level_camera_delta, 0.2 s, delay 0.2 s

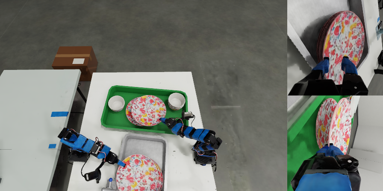R 95 831 359, -69 41 60, -31 -91 27, 2. L -120 823 122, 64 73 -26, 61 -68 -41, 29. Camera 934, -1 85 53, 100 1 0

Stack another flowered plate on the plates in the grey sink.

R500498500501500501498 L491498508495497495502
